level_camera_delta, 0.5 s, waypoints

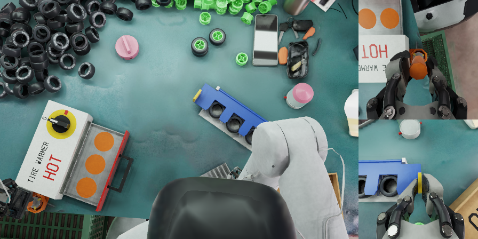R 268 1242 131, 49 56 67, 81 0 -58, 6. L -401 1169 -17, 52 83 -19, -33 -1 -94, 27. Camera 1299, 0 99 17, 100 0 0

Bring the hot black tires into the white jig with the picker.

R500500500500500500494 L500504500500500500523
